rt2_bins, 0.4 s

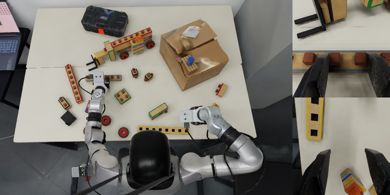R 229 -196 114, 17 22 -96, 98 8 19, 45. L 472 235 28, 87 0 -50, 0 -100 -1, 45. Camera 14 3 1034, 32 0 -95, -2 -100 -1

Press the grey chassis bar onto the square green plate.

0 128 128 128 128 128 128 110 104 114 168 130 128 89 255
